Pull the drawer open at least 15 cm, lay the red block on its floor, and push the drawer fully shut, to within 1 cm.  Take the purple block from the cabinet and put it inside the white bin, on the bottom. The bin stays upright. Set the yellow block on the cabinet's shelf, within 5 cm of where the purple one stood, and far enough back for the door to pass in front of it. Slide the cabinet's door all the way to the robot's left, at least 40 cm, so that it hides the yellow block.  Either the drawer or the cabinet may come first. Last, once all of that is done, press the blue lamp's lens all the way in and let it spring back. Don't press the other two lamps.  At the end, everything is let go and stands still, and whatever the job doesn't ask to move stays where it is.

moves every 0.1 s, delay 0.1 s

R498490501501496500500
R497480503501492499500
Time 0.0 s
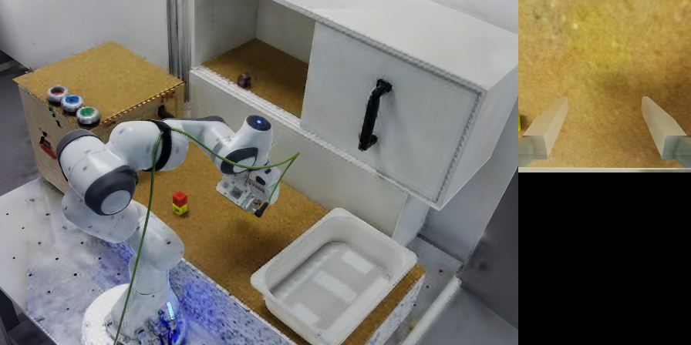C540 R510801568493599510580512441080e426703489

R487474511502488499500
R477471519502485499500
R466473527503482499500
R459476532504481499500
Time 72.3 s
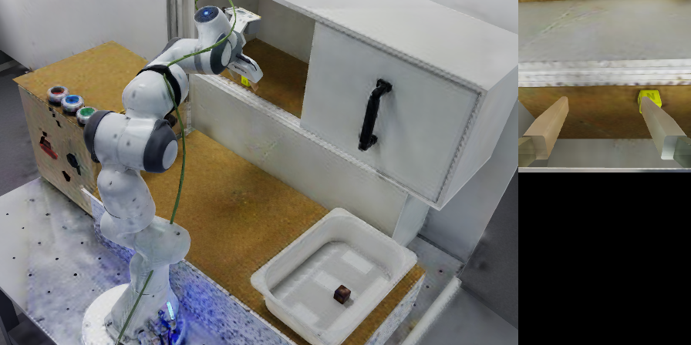C540 R509738641535585539427499568079e442697506

R517491448503501494500
R522491445503502493500
R520493453503502494500
R523493453503502493500
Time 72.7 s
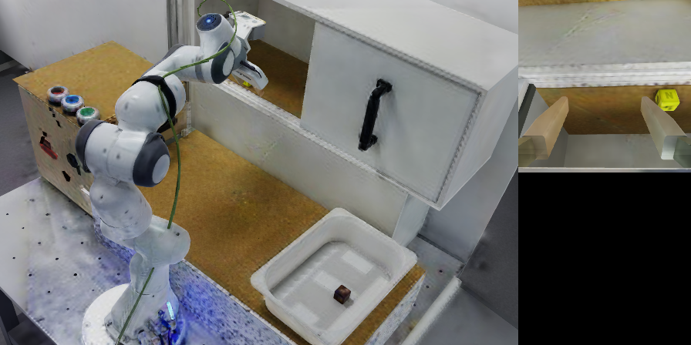C540 R514736631537583541428498569079e439699498

R526493454503502493500
R530492452503502493500
R525494459502502493500
R526493459502502493500
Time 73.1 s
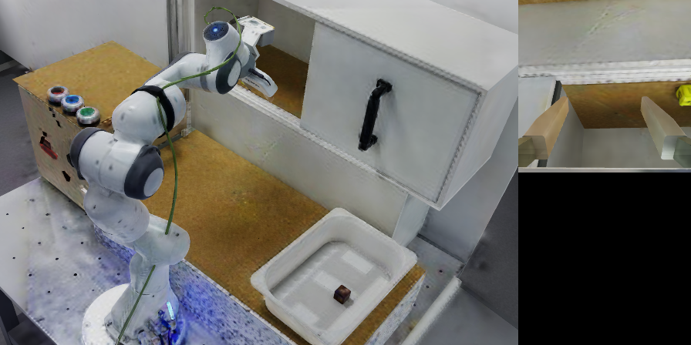C540 R522734621540581543428498570079e438700492

R528493459502501493500
R532493456502501493500
R526494462502501494500
R526494461502502494500
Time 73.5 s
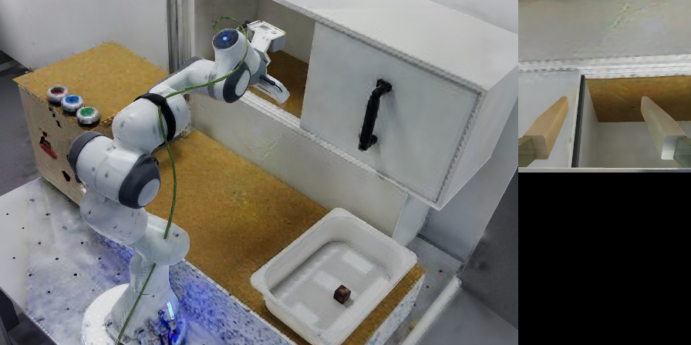C540 R531733613543579545429498570079e437702488

R526494460502502493500
R530493457503502493500
R524495463502502494500
R524494461502502494500
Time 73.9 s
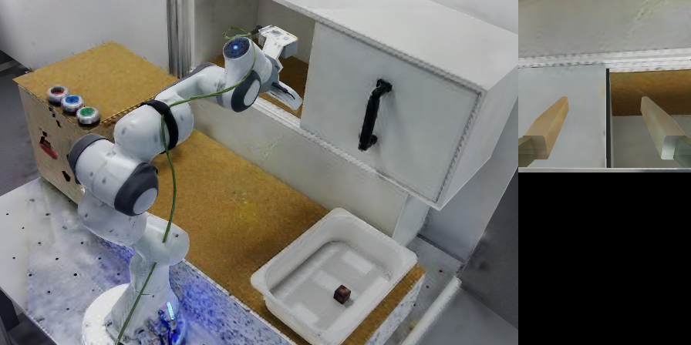C540 R539731606545576546430498571079e437703486

R525494461502501494500
R528493458502501493500
R522494464502501494500
R522494463502501494500
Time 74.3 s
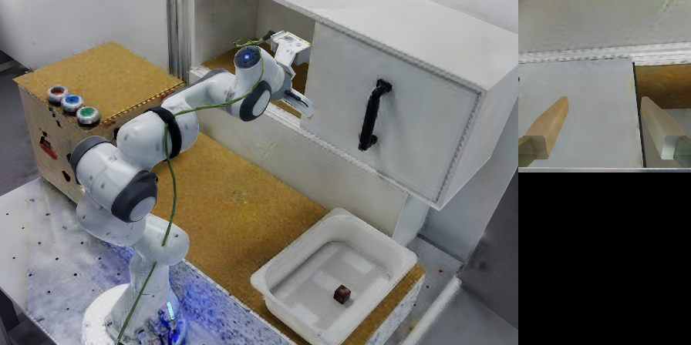C540 R550730597548574548431498572079e438704483

R523494463502501494500
R527493460502501494500
R521494465502501494500
R522493464502501495500
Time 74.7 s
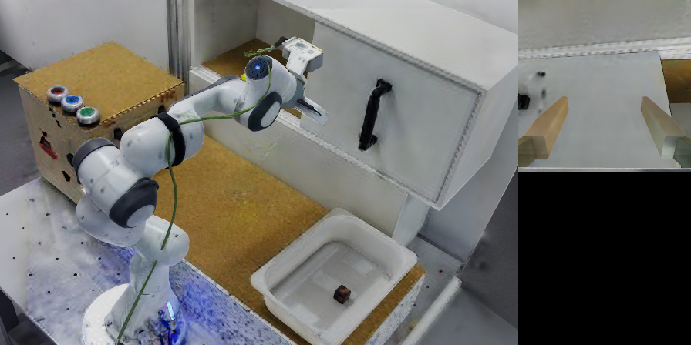C540 R559729588551571549432498573079e439704481

R523491465502501494500
R526489462502501494500
R520490469502501495500
R521489469502501495500
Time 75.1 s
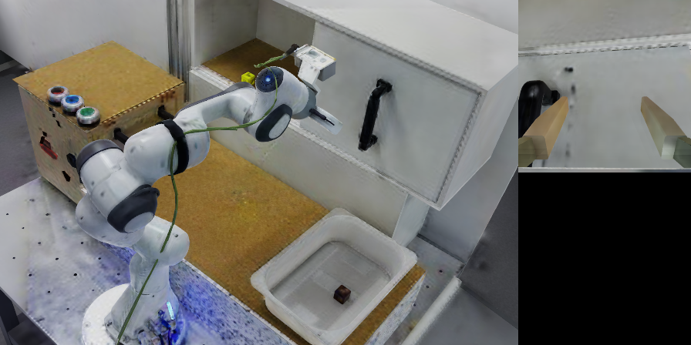C540 R568728579554568549433499575079e440705480

R523489470502500495500
R527488468503500495500
R521490474502500496500
R524490476503500496500
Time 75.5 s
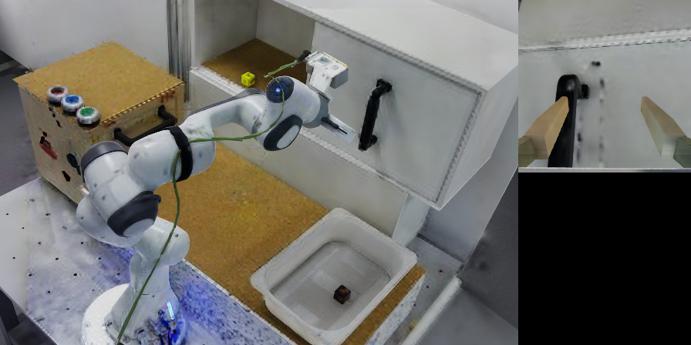C540 R575727572557565550435500576079e441706478

R528490478503500496500
R523491483502499496500
R526492495501499497500
R528493507
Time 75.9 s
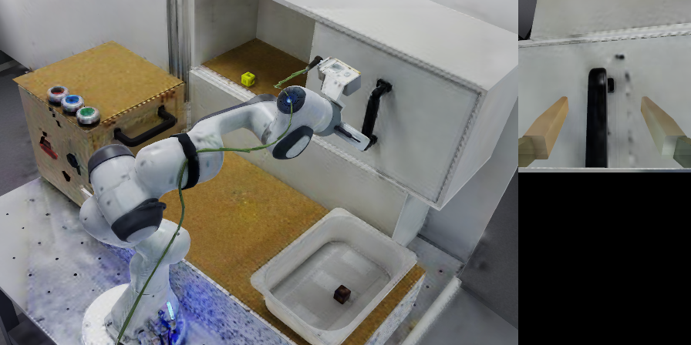C540 R584725564559562551435500576079e446706477

R523494511e523497508
R524495517e524495513
R522496518
R520496517
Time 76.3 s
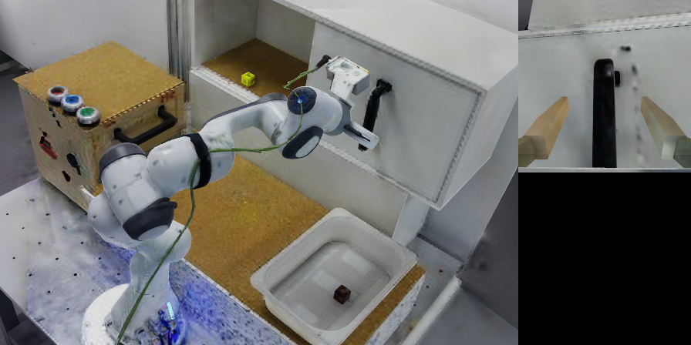C540 R589725568558562553434499575079e451706478

R516496512
R510496510
R505496510
R501496510
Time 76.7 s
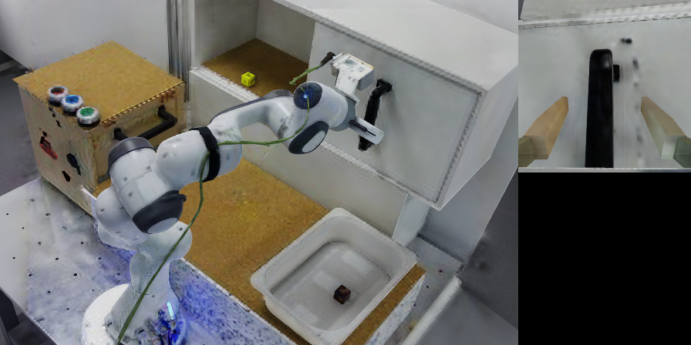C540 R592725572559562552433501575079e454704482

R501496507
R499496507
R497496507
R495496508
